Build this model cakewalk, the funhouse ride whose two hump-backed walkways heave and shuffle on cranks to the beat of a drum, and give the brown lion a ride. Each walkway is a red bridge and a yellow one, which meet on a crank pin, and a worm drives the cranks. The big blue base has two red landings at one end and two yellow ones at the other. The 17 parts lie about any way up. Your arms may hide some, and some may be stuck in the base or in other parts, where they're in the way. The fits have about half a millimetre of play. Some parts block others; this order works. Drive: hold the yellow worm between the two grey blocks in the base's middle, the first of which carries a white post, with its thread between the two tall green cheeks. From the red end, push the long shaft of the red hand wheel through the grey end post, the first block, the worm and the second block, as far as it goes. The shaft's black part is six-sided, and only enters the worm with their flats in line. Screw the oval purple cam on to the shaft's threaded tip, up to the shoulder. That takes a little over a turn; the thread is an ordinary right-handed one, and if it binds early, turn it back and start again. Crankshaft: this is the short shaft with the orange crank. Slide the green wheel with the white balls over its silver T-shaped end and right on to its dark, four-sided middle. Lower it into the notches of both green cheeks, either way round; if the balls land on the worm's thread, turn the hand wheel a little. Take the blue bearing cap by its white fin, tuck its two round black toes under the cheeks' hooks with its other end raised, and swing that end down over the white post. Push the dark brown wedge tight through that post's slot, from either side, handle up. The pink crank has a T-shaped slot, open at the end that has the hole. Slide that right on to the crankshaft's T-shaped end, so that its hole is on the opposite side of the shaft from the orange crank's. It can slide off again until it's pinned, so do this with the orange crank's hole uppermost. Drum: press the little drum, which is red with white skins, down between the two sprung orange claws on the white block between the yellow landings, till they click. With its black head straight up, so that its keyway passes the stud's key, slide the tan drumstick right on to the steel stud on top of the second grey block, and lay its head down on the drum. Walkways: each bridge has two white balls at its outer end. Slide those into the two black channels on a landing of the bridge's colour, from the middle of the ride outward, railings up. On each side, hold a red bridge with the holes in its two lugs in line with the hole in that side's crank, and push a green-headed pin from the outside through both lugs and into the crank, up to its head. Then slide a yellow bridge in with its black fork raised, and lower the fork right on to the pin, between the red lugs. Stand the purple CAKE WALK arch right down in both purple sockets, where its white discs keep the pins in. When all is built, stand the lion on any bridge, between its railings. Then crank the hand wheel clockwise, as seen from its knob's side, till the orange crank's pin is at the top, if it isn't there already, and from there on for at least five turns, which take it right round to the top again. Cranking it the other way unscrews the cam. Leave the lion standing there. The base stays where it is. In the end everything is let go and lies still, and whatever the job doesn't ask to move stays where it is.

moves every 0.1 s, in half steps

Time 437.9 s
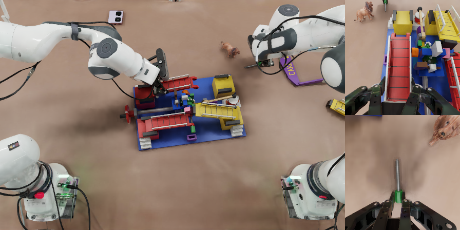C569 R609758416508600501478500598017e612613327 L493731370548588508515501401052e349645349

L507512497
L507512497
L507512497
L507512497
L507512497
L507512497
L507512497
L507512497
L507512497
L507512497
R501470496 L507512497
R501440496 L507512497
R487416507500494500490 L507512497
